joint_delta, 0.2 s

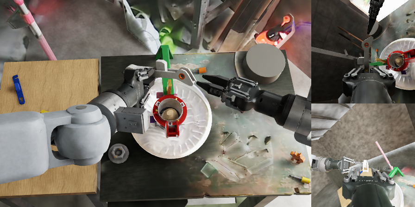R joints -44 47 -5 98 69 -26 -32, 510 -14 227, 37 92 -11, 77 -37 -52, 36. L joints -22 -28 83 -124 -31 39 -10, 539 100 197, 76 -36 -53, -61 -13 -78, 16. Camera 92 60 959, 43 4 -90, 8 -100 0

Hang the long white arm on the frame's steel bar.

R518497469493523512511501 L500500500500500500500484
